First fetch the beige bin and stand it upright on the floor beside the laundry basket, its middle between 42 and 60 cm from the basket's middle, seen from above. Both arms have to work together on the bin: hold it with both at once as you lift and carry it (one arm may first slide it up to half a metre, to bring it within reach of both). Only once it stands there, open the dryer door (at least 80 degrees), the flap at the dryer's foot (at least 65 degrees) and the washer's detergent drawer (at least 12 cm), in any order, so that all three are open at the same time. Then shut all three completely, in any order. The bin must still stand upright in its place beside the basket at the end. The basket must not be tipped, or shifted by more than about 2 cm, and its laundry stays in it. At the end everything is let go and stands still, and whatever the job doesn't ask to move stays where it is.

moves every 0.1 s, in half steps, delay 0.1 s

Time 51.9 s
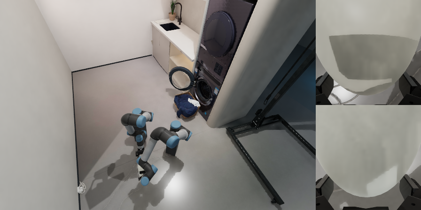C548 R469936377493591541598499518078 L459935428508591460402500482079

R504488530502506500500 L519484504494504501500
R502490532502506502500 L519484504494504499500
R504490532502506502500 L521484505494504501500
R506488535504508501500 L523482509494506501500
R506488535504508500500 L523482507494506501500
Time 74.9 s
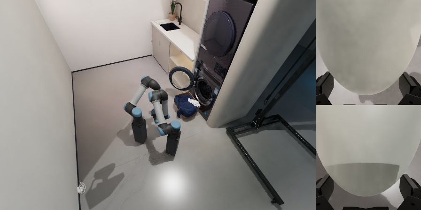C548 R498961602509591540598500478078 L510961652491591460403500523079

R505514538 L490532503
R505514540 L490532503
R505514540 L490532503496498502500
R505514540506500499500 L488532503
R504508536 L490526499
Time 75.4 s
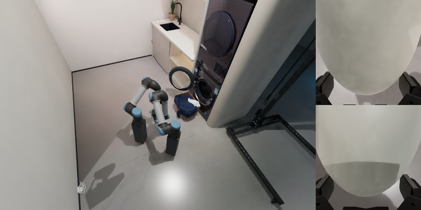C548 R498967606509591540598500478078 L510967656491591460402500522079

R503508528 L489524493
R503508522 L491524489
R502508520 L490524487
R502502520 L490518487
R502498518504500501500 L493512489
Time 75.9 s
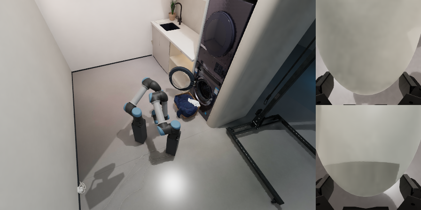C548 R498972607509591540598500479078 L510972658491591460402500522079

R502496516 L493510491498498500500
R502496514 L493508493
R501496512502502500500 L493506495
R501496510 L493504495
R501496508 L496502497
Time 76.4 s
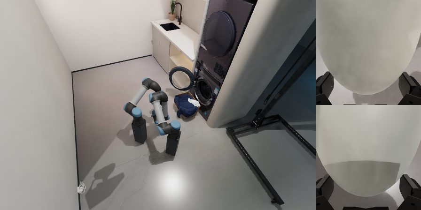C548 R498974607509592539598500479078 L510973658491591460402500521079

R499494506 L496500500500500500500
R499496504500500500500 L498500502
R495482493500500500507 L499486512502500498507
R494468483500500500507 L503470522500500498507
R494432481502500500507 L503434528500500500506
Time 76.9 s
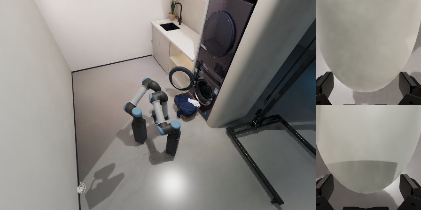C548 R498973605509592539598499479082 L510972658491591460402500521082

R494406485 L505408528
R494382487 L503384526
R492374485 L503378526
R495416493 L502418518
R496460499 L501462510
